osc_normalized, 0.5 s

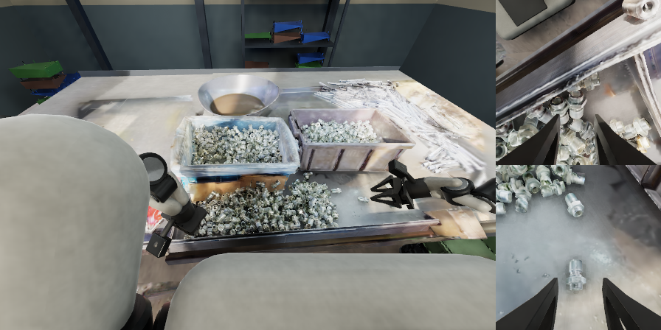R 430 -364 48, 31 65 -69, 90 -43 0, 38. L 314 219 47, 7 -4 -100, 45 89 0, 29. Base. Camera 62 58 565, 70 0 -72, 0 -100 0

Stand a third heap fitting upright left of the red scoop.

[-0.008, 0.013, -0.013, 0.002, 0.010, 0.021, 0.12, 0.009, 0.013, -0.008, 0.005, -0.001, 0.003, 0.33, 0.000, 0.000, 0.000]
